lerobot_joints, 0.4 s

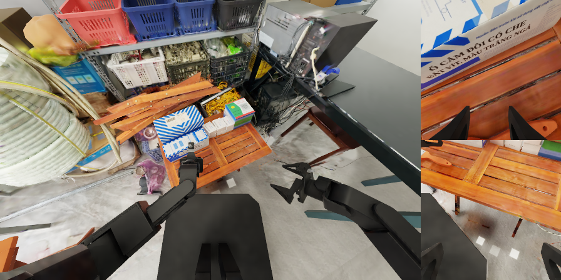R joints 36 39 -9 -115 -29 36 27, 325 -252 156, 52 55 -65, 72 -69 0, 99. L joints 0 -16 -49 99 9 51 -54, 430 113 49, 56 6 -82, 2 -100 -6, 37. Torso joints 140. Base. Camera 216 24 631, 50 0 -86, 0 -100 0
{"right_j1.pos": 36.2, "right_j2.pos": 39.0, "right_j3.pos": -9.0, "right_j4.pos": -115.5, "right_j5.pos": -29.4, "right_j6.pos": 36.3, "right_j7.pos": 27.4, "right_grip.pos": 99, "left_j1.pos": -0.4, "left_j2.pos": -15.9, "left_j3.pos": -49.3, "left_j4.pos": 98.8, "left_j5.pos": 8.8, "left_j6.pos": 51.3, "left_j7.pos": -54.3, "left_grip.pos": 37, "t1.pos": 140.0, "forward.pos": 0.0, "left.pos": 0.0, "turn_left.pos": 0.0}

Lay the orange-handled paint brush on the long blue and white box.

{"right_j1.pos": 36.2, "right_j2.pos": 39.0, "right_j3.pos": -9.0, "right_j4.pos": -115.5, "right_j5.pos": -29.4, "right_j6.pos": 36.3, "right_j7.pos": 27.4, "right_grip.pos": 99, "left_j1.pos": 0.7, "left_j2.pos": -23.5, "left_j3.pos": -51.1, "left_j4.pos": 103.2, "left_j5.pos": 14.2, "left_j6.pos": 37.0, "left_j7.pos": -55.7, "left_grip.pos": 38, "t1.pos": 140.0, "forward.pos": -0.1, "left.pos": -0.1, "turn_left.pos": 0.0}
